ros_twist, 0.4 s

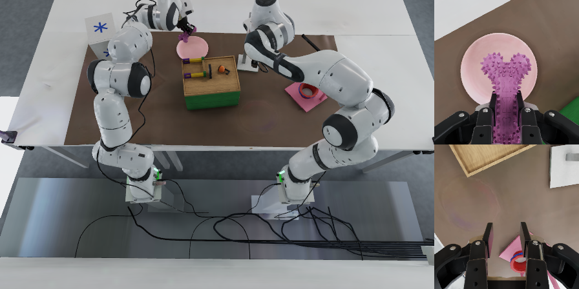R 441 -164 305, 9 -7 -99, 96 -26 10, 36. L 730 182 201, 28 -19 -94, -51 -86 3, 24. Camera -310 20 1193, 36 -1 -93, 1 -100 1

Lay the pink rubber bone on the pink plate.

right_twist: {linear: {x: 0.001, y: -0.004, z: 0.000}, angular: {x: 0.00, y: 0.00, z: -0.02}}
right_gripper: {position: 0.036}
left_twist: {linear: {x: 0.024, y: -0.006, z: -0.141}, angular: {x: 0.00, y: 0.00, z: 0.02}}
left_gripper: {position: 0.000}
